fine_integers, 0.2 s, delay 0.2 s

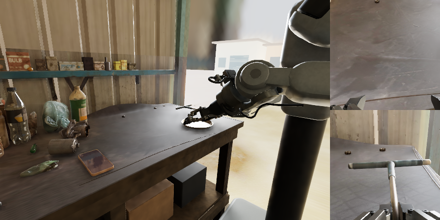R 560 -173 42, 95 -14 -28, -15 -99 0, 12. L 295 330 143, 78 -22 -59, -29 -96 -2, 89. Camera -45 863 355, 65 -71 -26, -73 -68 1
56012,-17266,4219,24400,-1857,18226,1205,29500,32980,14345,26698,-4108,13606,8940

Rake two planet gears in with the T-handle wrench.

62630,-18260,5340,24375,-2110,18130,0,29500,32980,14345,26698,-4108,13606,8940
